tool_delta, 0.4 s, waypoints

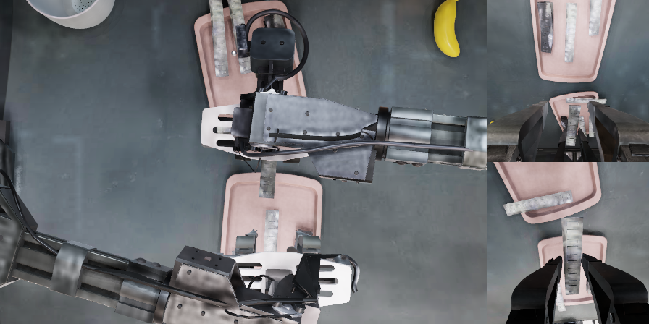R 11 715 56, 3 100 -1, 100 -3 -8, 19. L 18 681 -62, 1 96 27, -100 0 1, 46. Camera 854, -3 100 5, 100 3 0

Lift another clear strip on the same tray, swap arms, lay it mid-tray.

R521508459503501494487 L457501517499499499499
